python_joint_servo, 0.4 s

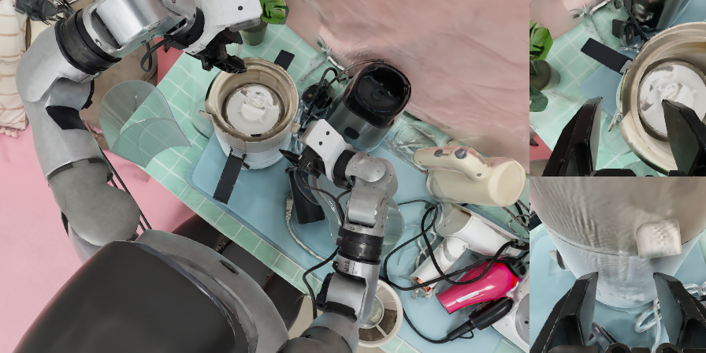R joints -41 -11 18 14 -9 24 74, 279 45 109, -4 85 -53, 100 3 -1, 41. L joints -75 77 -35 -5 -61 80 -37, 313 177 232, 38 -37 -85, -68 -73 1, 43. Camera 100 -26 765, 15 11 -98, 59 -81 0
right.servo_j([-0.714, -0.188, 0.311, 0.240, -0.149, 0.416, 1.289])
right.gripper.move(0.041)
left.servo_j([-1.302, 1.341, -0.616, -0.090, -1.058, 1.405, -0.642])
left.gripper.move(0.043)

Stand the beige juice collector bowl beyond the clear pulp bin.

right.gripper.move(0.040)
left.servo_j([-1.228, 1.309, -0.597, -0.090, -1.070, 1.367, -0.580])
left.gripper.move(0.044)
